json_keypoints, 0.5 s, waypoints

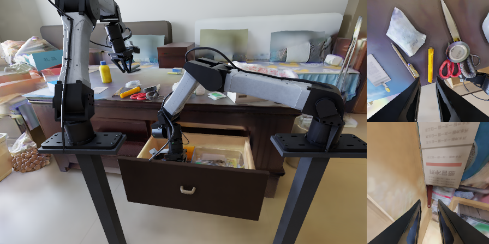R 146 72 287, -42 -9 -90, 90 -19 -40, 33. L 459 332 635, 16 -9 -98, -42 -91 1, 31. Camera -408 1 801, 89 7 -45, 6 -100 -3
{"right": {"points": [196.6, 82.8, 395.6, 122.4, 76.7, 297.8, 170.3, 66.8, 276.6]}, "left": {"points": [439.6, 342.4, 752.6, 448.6, 309.0, 634.9, 469.9, 355.0, 634.4]}}

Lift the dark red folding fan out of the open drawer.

{"right": {"points": [195.8, 81.4, 394.5, 120.7, 74.1, 297.3, 169.4, 64.2, 275.5]}, "left": {"points": [432.5, 341.7, 767.5, 442.5, 307.1, 650.3, 464.3, 352.8, 649.6]}}
